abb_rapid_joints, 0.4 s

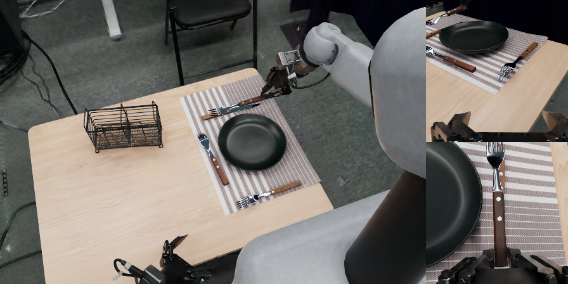R joints -10 54 -20 64 -14 -9 -66, 643 -201 71, 27 34 -90, 96 -1 29, 15. L joints 116 -53 -43 -128 -12 7 40, 243 139 100, 48 -69 -54, -82 -57 0, 88. Camera -46 204 1036, 51 -17 -84, -33 -94 -1
T_ROB_R: MoveAbsJ [-10.0,53.7,-20.1,63.5,-13.6,-9.4,-65.8], vmax, fine, tool0;
T_ROB_R: g_MoveTo 15.3;
T_ROB_L: MoveAbsJ [115.9,-53.1,-43.3,-127.7,-12.2,7.5,40.1], vmax, fine, tool0;
T_ROB_L: g_MoveTo 87.8;

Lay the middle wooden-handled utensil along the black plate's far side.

T_ROB_R: MoveAbsJ [-5.1,61.6,-21.6,46.1,-16.4,-0.2,-60.8], vmax, fine, tool0;
T_ROB_R: g_MoveTo 0.0;
